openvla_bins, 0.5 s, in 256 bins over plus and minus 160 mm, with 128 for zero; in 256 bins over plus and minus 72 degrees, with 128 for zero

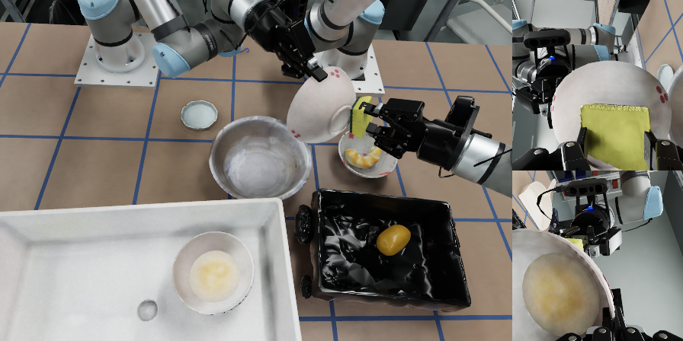R 113 -170 593, 62 74 -28, 1 -36 -93, 6. L 205 -103 629, -83 -41 38, 13 53 84, 47. Camera 798, 6 -50 -86

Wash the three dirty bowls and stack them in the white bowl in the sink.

132 124 130 125 118 114 0 119 132 127 125 120 116 21
